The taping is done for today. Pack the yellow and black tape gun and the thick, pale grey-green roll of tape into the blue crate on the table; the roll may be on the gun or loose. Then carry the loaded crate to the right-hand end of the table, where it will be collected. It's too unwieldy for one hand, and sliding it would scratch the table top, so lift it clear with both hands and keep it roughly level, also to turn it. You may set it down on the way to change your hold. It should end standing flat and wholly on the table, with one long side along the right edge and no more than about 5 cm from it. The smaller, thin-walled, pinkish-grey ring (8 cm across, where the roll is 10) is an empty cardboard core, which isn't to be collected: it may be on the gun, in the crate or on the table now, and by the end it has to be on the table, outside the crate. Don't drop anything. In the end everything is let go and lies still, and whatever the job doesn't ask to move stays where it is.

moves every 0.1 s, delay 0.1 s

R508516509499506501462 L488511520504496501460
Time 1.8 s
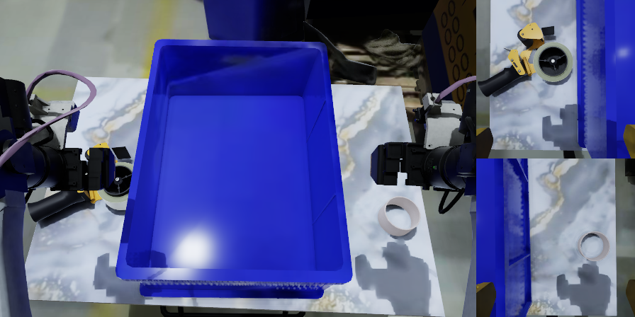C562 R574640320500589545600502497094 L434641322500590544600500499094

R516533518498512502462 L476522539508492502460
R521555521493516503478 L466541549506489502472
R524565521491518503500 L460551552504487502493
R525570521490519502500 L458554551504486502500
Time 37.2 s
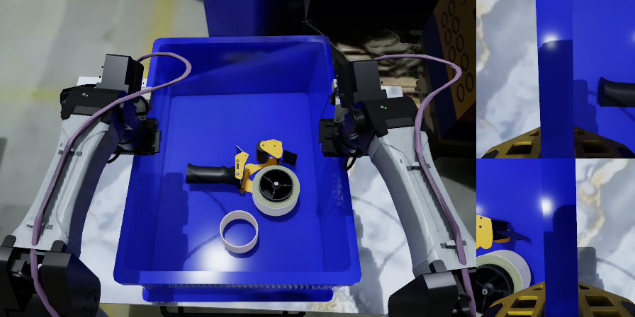C562 R552665346501593538600500497014 L455668349500595533600500498014

R500486507506500501490 L501470511513501500490
R501492503503501500490 L502477508510501500490
R502496500 L502484506507501500490
R503498498 L503490505505502499490
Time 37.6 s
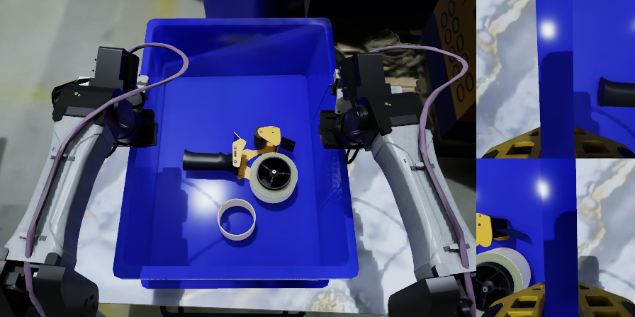C562 R551661349499590543600502498014 L453661351498591540600503499014

R504500498 L504493505504502498490
R504500498 L504494505504502498490
R504500498 L504494505504502498490
R504500498 L504495504503501498490
R504501498 L504496504503501498490
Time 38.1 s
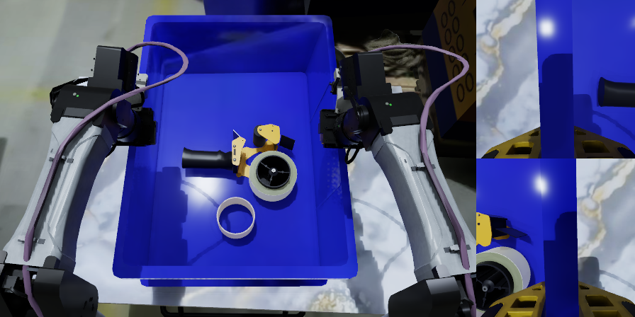C562 R551661349499590543600502498014 L453660351498591542600503498014

R503502498 L504497503
R503502498 L503498503
R503503499 L503498502
R502503499 L502499501
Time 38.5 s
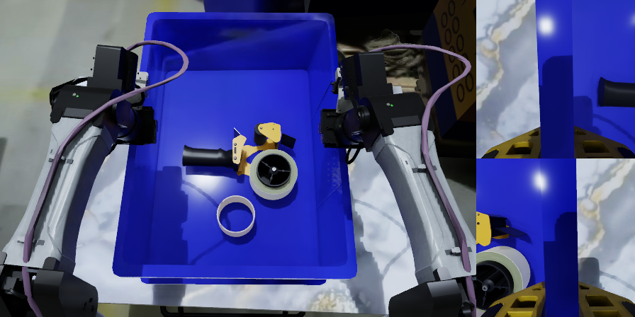C562 R551660348500590544600502497014 L454660352498590543600503498014

R502503499 L502499501
R502503499 L502499500
R502503499 L502499500
R501503499
R501503499
R506503499498499499490 L506500500499500499490
R511503499496499499490 L511500500497500499490
R521503498495499500490 L521500500496500500490
R527504499494499500490 L529500500494499500490
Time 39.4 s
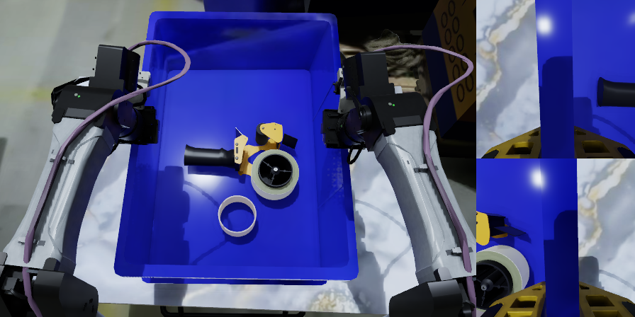C562 R553660348501590543600501496014 L455659352499590544600503497014

R536507500493498501490 L539503501493499500490
R542510500493497502490 L545511501490499500490
R550513500492496502490 L552516499488498501490
R554515500491495503490 L557517497487497501490
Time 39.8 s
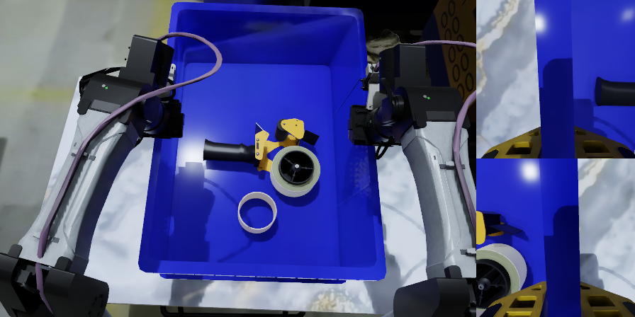C562 R566657347503591541600500493015 L469655353501590545600502494014

R557514500493495503490 L559515496489496502490
R557512502495494503490 L559513495491496503490
R552510503498494504490 L554510495494495503490
R549508505499494504490 L549509496495495504490
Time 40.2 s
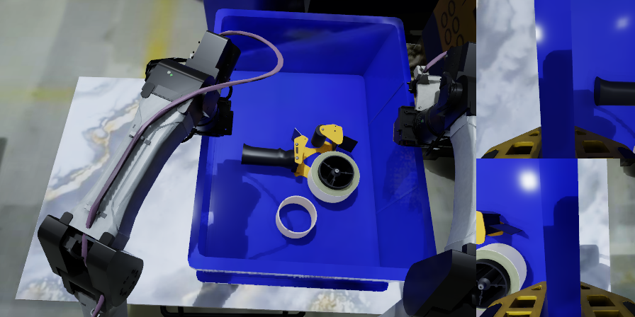C562 R588658345504594535600499491015 L491656353503592539600501491014

R540509506500494504490 L539509497496495504490
R532509508500494504490 L531509498496494505490
R522510508501494504490 L521510499496494505490
R516509509501494504490 L514510499497494505490
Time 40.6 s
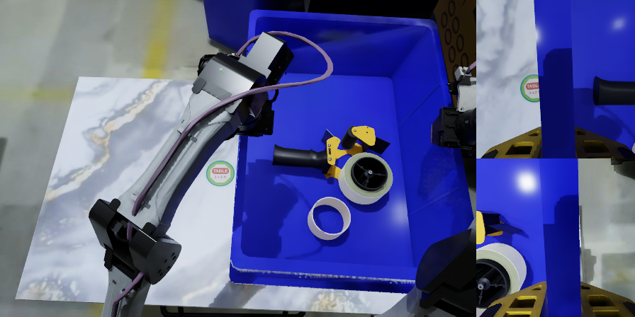C562 R604658344504594534599499490015 L507656353503592538600500490014

R506508510502494504490 L504511499497494505490
R499507510502494504490 L497511499497493505490
R495507510502494504490 L493511501498494505490
R495507511502494504490 L493512502498494505490
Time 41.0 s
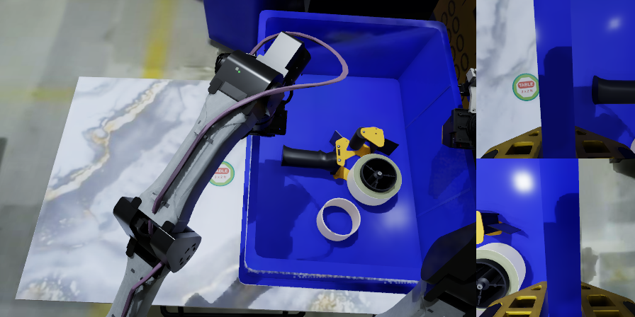C562 R608659344503594533600500490015 L511655352503593537600501490014

R495506511502495504490 L494513503498494505490
R495506511502495504490 L494512504499494504490
R495505510503495503490 L494512504499495504490
R495502508503496503490 L494511505499496504490
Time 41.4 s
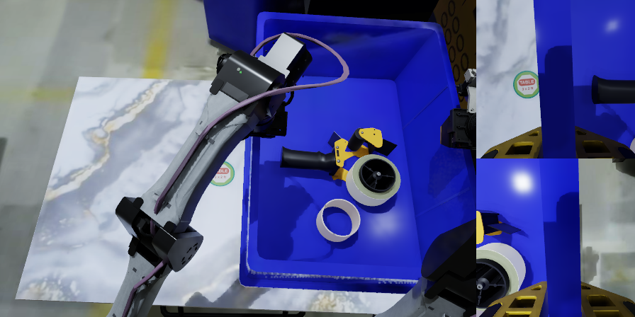C562 R608660345502594533600501492015 L511656351502593536600501492014

R495499506503497502490 L494509505500497503490
R495497504503498502490 L495507505499497503490
R495497503503498502490 L495508504499498503490
R494496501502498502490 L494505502499498503490
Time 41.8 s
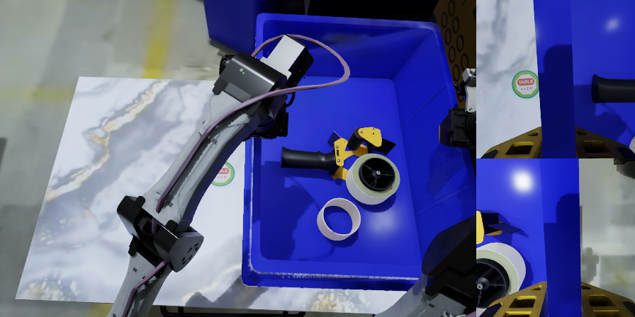C562 R609661346501594534600501493015 L511657352501593536600501493014

R493497499501498503490 L495505501499499503490
R493497498 L495505501499499503490
R494498497 L495505501499499503490
R495498497 L495504501499499503490
R495498497 L495504500499499503490
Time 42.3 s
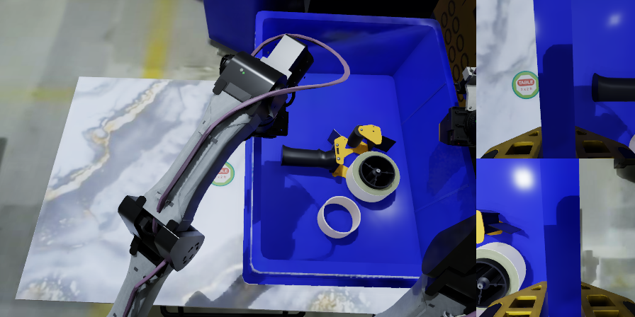C562 R609661347501594535600501494015 L511657352501593536600501494014

R496498497 L496504500
R497498497 L498502500
R498497498 L498501500
R499497499
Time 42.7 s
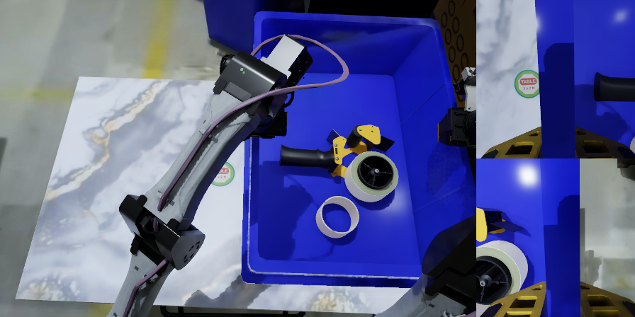C562 R608661347499594535600503495015 L511658352499593536600503495014

R500497499
R500497499
R500497500
R500497500
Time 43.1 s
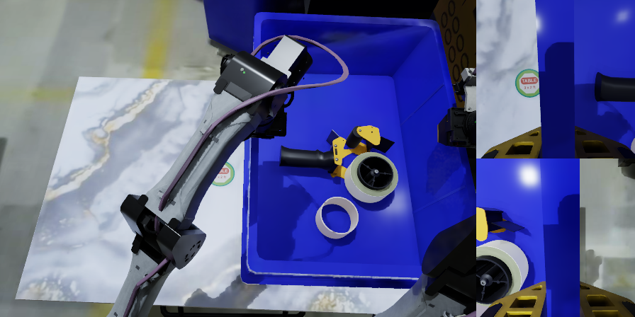C562 R608661347499594534600503495015 L510658352499594535600503495014

R500497500
R500497500
R501497500
R501497500
R502504499500501499490 L502508501499502500490
R503511498498501498490 L504517501498502499490
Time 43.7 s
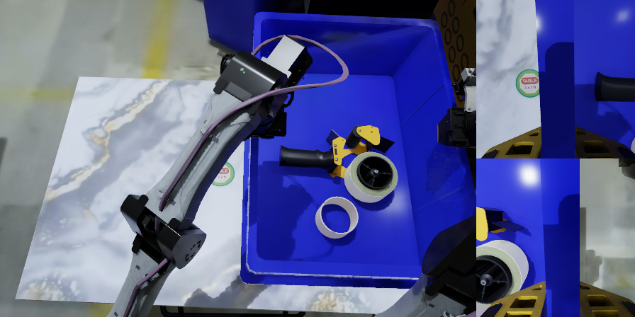C562 R608661347499594534600503495015 L510658352498594535600504495014

R504518497497502498490 L504524501497502499490
R503523497496502499490 L504520499497502498490
R499521499 L499514497
R497519500498500500490 L497510495498501500490
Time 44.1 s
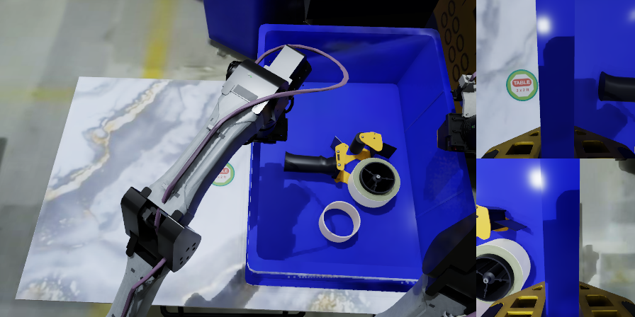C562 R610666346501595531600501493014 L512668354500595531600502494014

R495517500497500501490 L495507494
R495516500497499501490 L495506494497500500490
R496515501 L496507495
R496518502 L496509495
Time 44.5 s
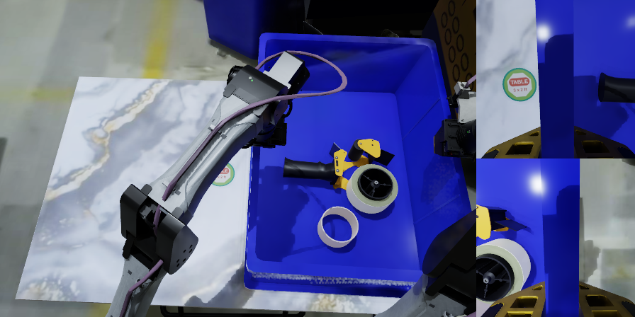C562 R610670345501596528600502492014 L512671353500596530600503493014

R496517503 L496509495
R496512504 L497505496
R497508505 L497504496
R497508504 L498504496
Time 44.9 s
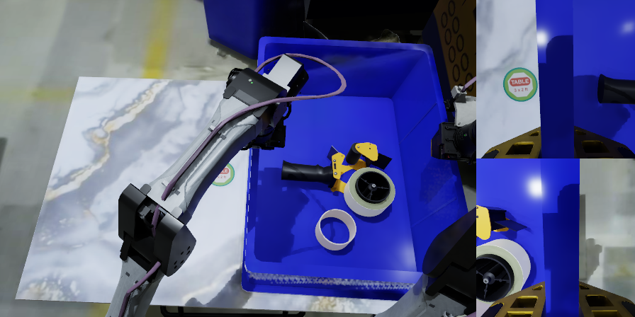C562 R609673344499596527600503492014 L512672353499596530600503492014

R498508504 L497504496
R498508504 L497504496
R498506504 L498504496
R499504504 L499503496
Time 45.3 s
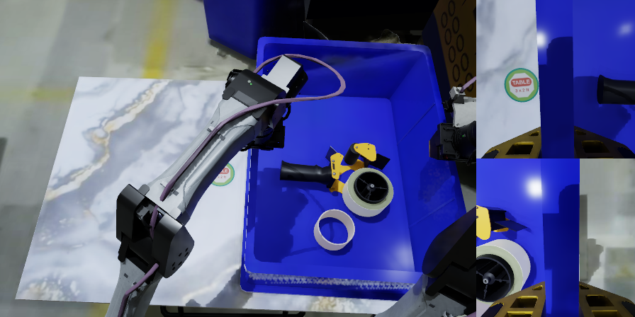C562 R609674344499596527600504492014 L511672353499595530600504492014

R499503503 L500503497
R499503503 L500503497
R499503503 L500503497
R499503503 L500503497
R499503503 L500503497
R499503503 L500503497
R499503503 L500503497
R499503503 L500503497
R500503503 L500503497
R500503503 L500503497
R500503503500499499540 L500503497498499500540
R500503503500499499540 L500503497499499500540
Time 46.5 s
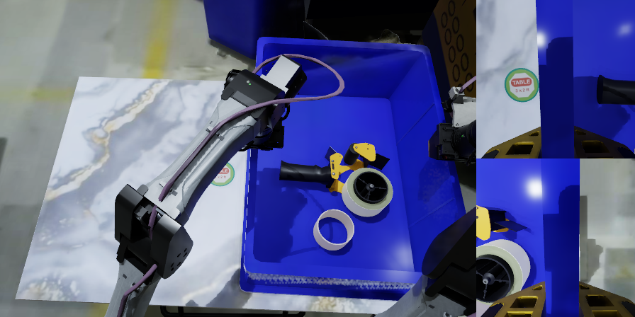C562 R608673344499596527600502494018 L511672353500595531600502493018

R500504502500502500540 L498504496498501502540
R508513496497508504513 L492510488495504509512
R510519493495510506507 L489517485493505511507
R508519493495510506500 L489517486492505511500
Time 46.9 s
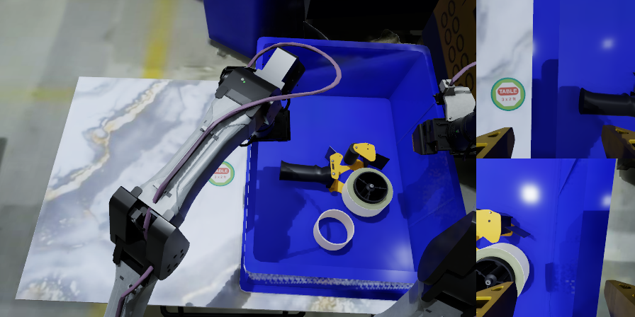C562 R606670347502595532600497502063 L514668356508593535600493498063

R503518496495508505500 L488517488493504511500
R499515498496505505500 L491513491495503509500
R499507499498503503500 L494511494496502507500
R499501499 L498510497497501504500
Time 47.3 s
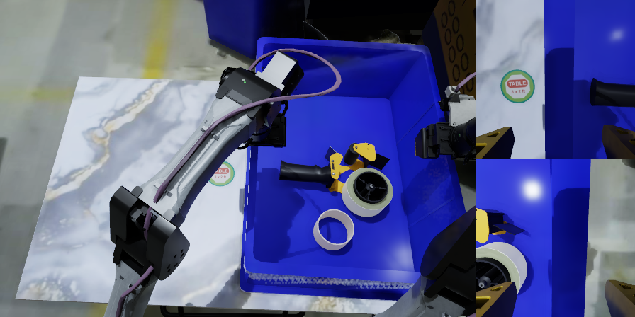C562 R608674346501596528600500495064 L511670353502595532600499495063

R497499500 L499508499498500502500
R497499500 L500503501
R496485495498499501500 L500482498499503501500
R494472490495499503500 L499465495498506502500
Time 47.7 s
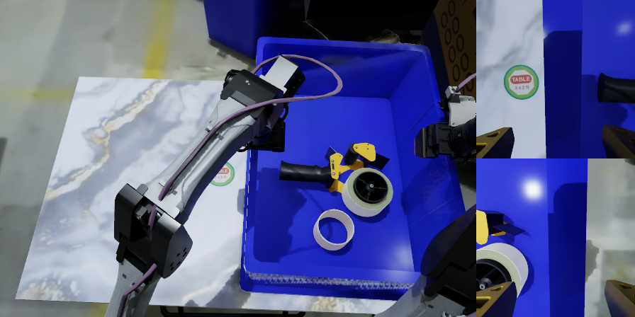C562 R608674345501596528600501493064 L511673352499596528600503494063

R499458500502499499500 L513452506507511496500
R505452511509498495500 L522451510513515491500
R496463494509498495500 L531468500511519492500
R487470477508499496500 L544479496510522492500
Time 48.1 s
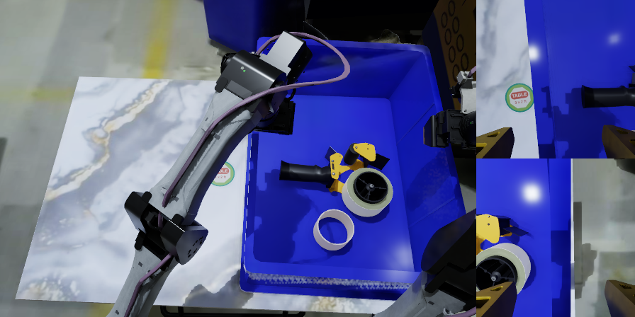C562 R609663347502595531600500493064 L515658356508592539599499484063

R480470464508499496500 L553498490506524493500
R480460463511499494500 L558508487504524493500
R489464479512499494500 L556526481500526495500
R496476493509499496500 L553532477499528496500
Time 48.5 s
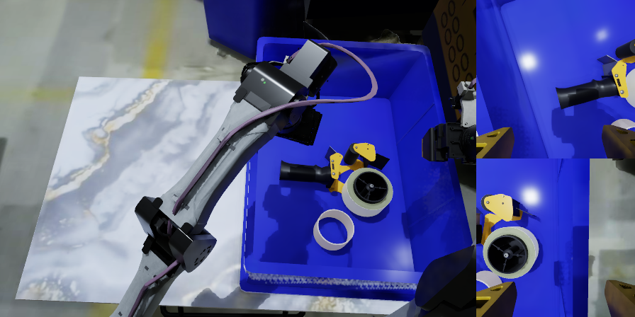C562 R603657336504594534600498493064 L528661352517591537593499462063

R501490502506498498500 L547526470500531496500
R502496505503498498500 L542523464501534497500
R502496504503498498500 L538524455500535499500
R502495504503498498500 L538525451500536500500
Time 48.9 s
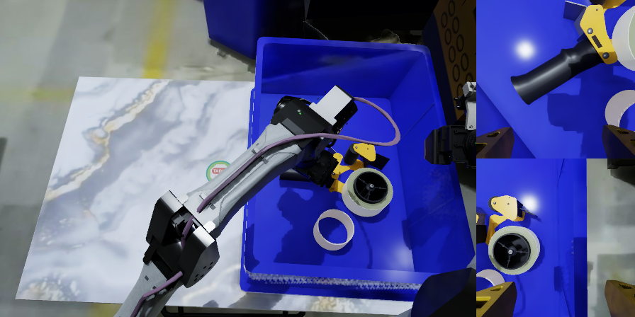C562 R602654334506592538600497493064 L539681340517596523577502436063

R502496504503498498500 L538520456500531499500
R501496503 L536517461500526498500
R501497502 L526506479500516496500
R500498500 L515503492499508496500
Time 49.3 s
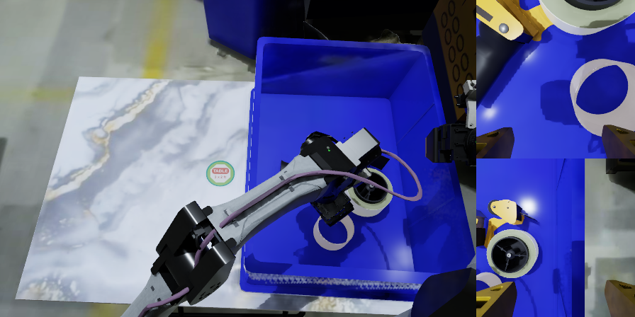C562 R602653335506591540600496494064 L549690325518597515553504415063

L507502500499503497500
L504501503499501497500
L504500503499500496500
R499499499 L504500503499500496500
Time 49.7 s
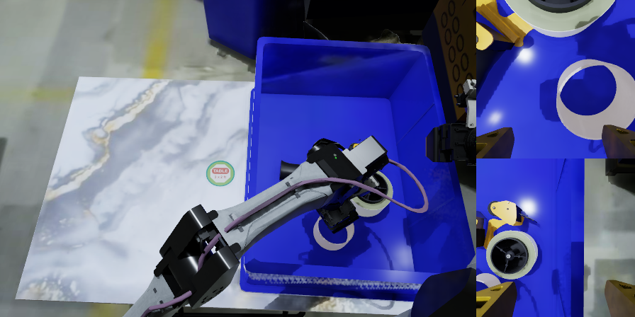C562 R603653335506591540600495495064 L551691323518597514549504413063

R500498499 L504500503498499497500
R500498499 L502500501
R500498499 L502500500
R499498499 L502498500
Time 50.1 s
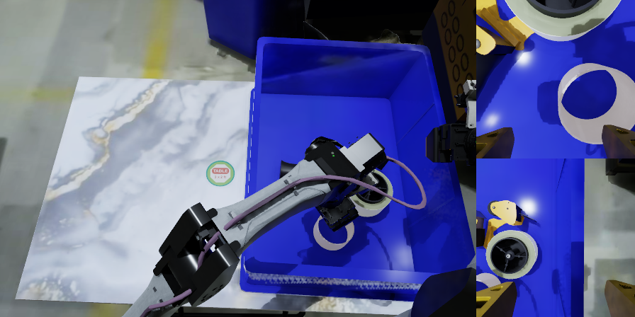C562 R603653335506591540600495495064 L551692324520597513549502413063

R499498499 L502498500
L502498501
L501498501
hold
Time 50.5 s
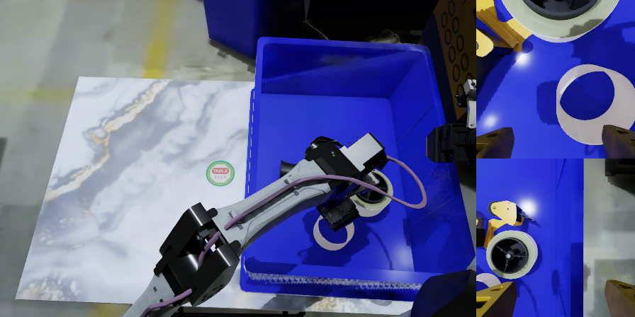C562 R603653335507591541600495495064 L552692324521597513549501413063

hold
hold
L507509503502500498493
L515519507504500495493
L512532505503500497495
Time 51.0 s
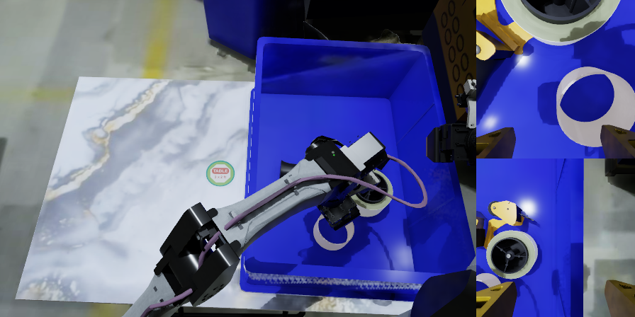C562 R603653335507591541600495495064 L553692324523596514549501413059

L504543500500500500500
L500541498
L500534498
L501525498500500500500
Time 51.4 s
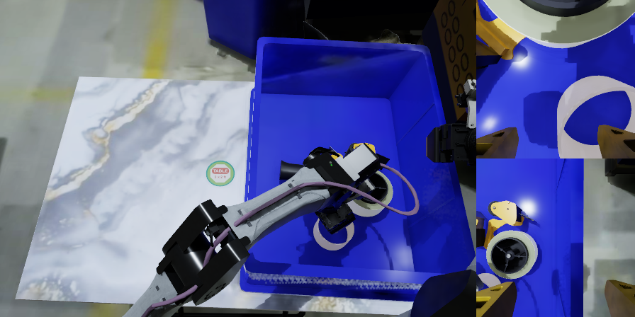C562 R603653335507591541600495495064 L553703324522597513549501413057

L500521497500500500500
L500516497
L499512496
L500508497
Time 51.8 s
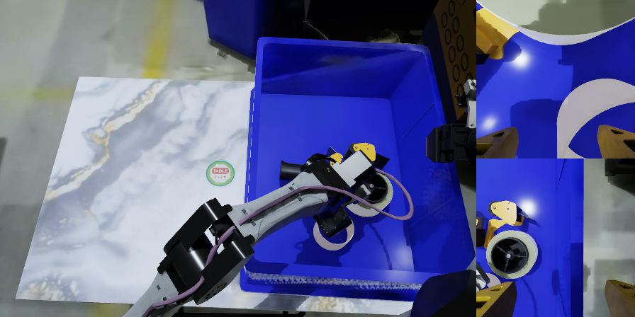C562 R602653335507591541600495495064 L553707324522597513549501413057

L499506497
L499507497
L498507496
L498506497
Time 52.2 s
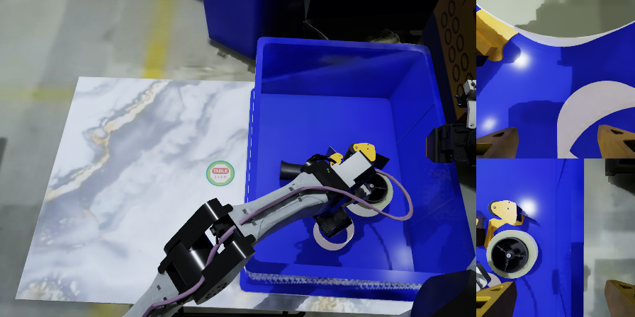C562 R602653335506591541600495495064 L553708325522596514549501413057

L499504498
hold
hold
hold
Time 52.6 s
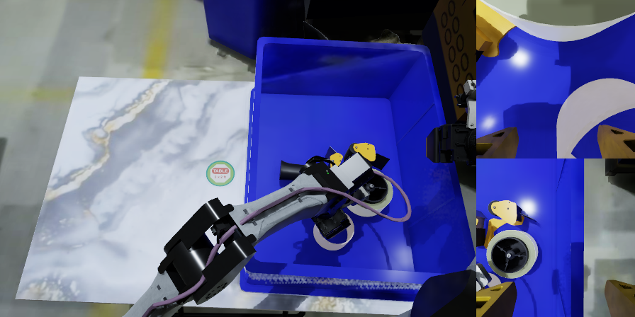C562 R602653335506591541600495495064 L552709324522597513549501413057

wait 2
L499500500500500501494
L499500499500500501494
L499500499500500501488
L499500500500500501488
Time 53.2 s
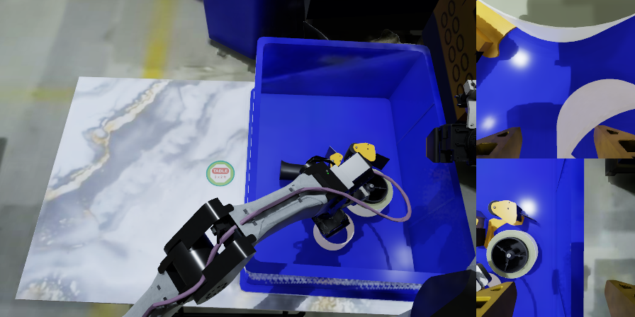C562 R602653335506591541600495495064 L553709324522597513549501413050

L499500500500500501488
L499500500500500501488
L500499500500500500488
L501498500501500500488
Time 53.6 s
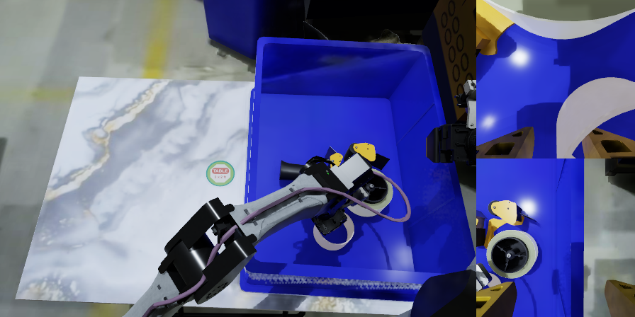C562 R602653335506591541600495495064 L552710324521597513550501413031

L501497500501500499488
L501497501501500499488
L501498501500500499489
L501497501500500499491
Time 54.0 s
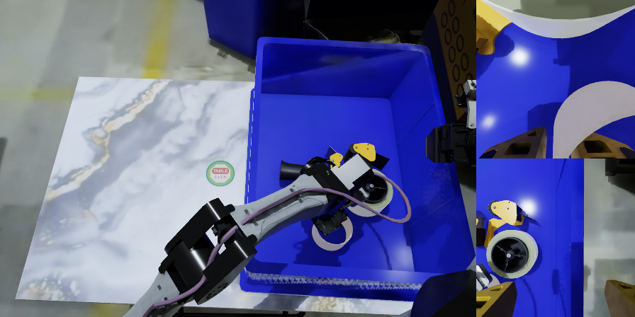C562 R602653335506591541600495495064 L552710324521597513549501413014

L501497501500500499493
L501497501500500499495
L501498501501500499495
L501498501501500500495
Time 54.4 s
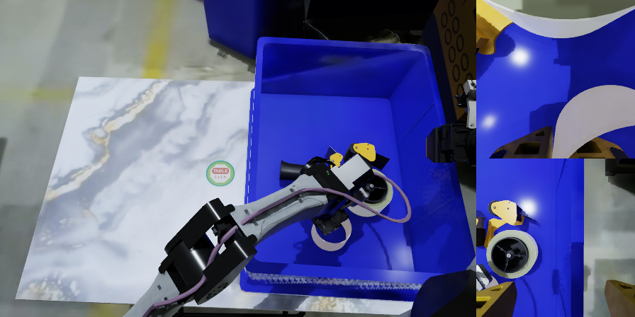C562 R602653335506591541600495495064 L552710324521597513549501413007

L501498501501500500504
L501498501
L496490497499500502500
L490482494497500504500
L496467497499500501500
L504457502501500498500
L505463503502500497500
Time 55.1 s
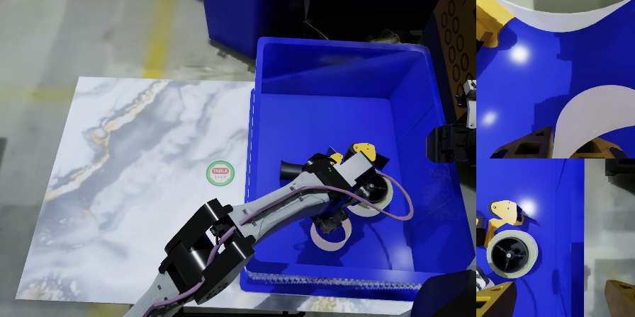C562 R602653335506591541600495495064 L552706323519597512549501413006

L502474502
L496489498
L494492497
L496492498
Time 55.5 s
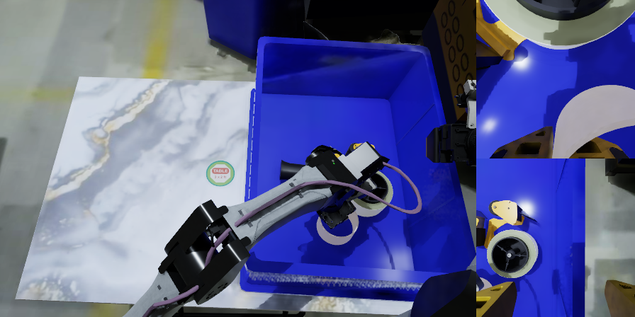C562 R602653335506591541600495495064 L553700325521597513549501413006

L497491499
L498491499
L499491500
L500493500
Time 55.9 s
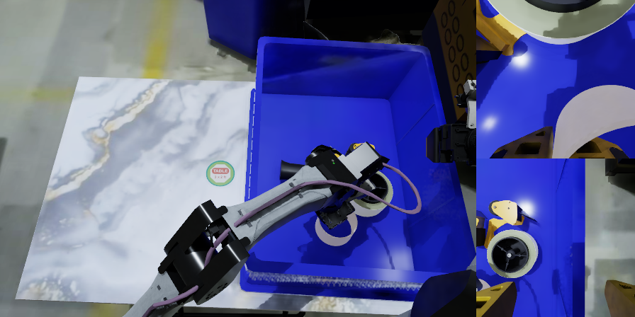C562 R602653335506591541600495495064 L553700324520597513549501413006

L501496500
hold
hold
hold
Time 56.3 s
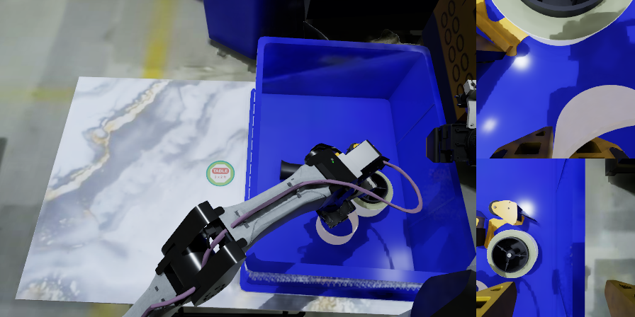C562 R602653335506591541600495495064 L553698324521597513549501413006

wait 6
L491485495497501503500
L481469489495501505500
L473447489496502503500
L467433489497502501500
L457425491498503498500
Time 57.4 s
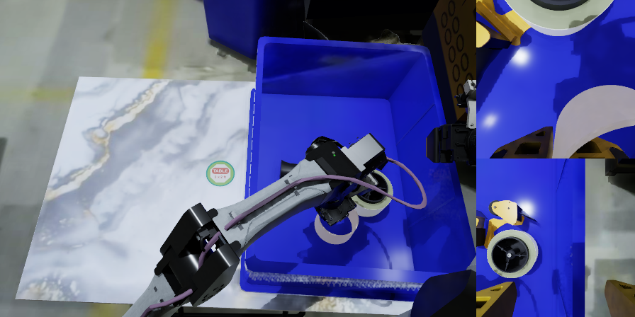C562 R602653335506591541600495495064 L549689322519598511549501413006

L452423494499503496500
L443432493498504496500
L441441492498505497500
L438452491498507497500
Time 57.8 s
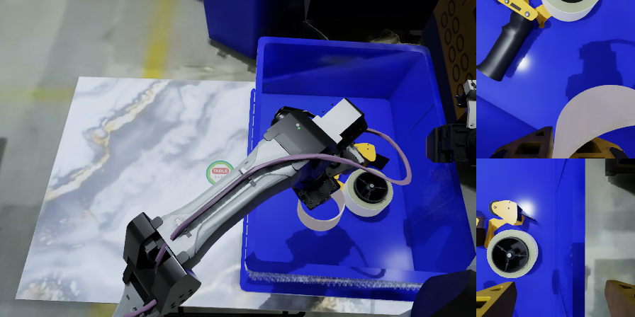C562 R602653335506591541600495495064 L535664322525596513549500413006

L435460491498509497500
L431473492498510497500
L429481496499510497500
L430498500500509498500
